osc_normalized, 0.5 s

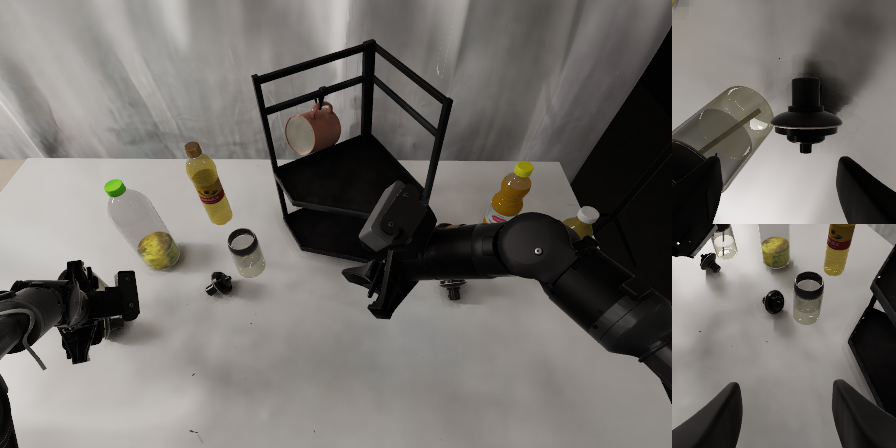R 280 -8 288, 31 72 -61, 92 -40 0, 52. L 275 474 91, 32 37 -87, -88 -23 -42, 68. Camera 2 1 717, 62 5 -79, 5 -100 -3

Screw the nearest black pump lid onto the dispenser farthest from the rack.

[0.000, 0.000, 0.000, 0.000, 0.000, 0.000, -0.07, -0.003, -0.001, 0.000, 0.001, -0.003, -0.005, -0.35]
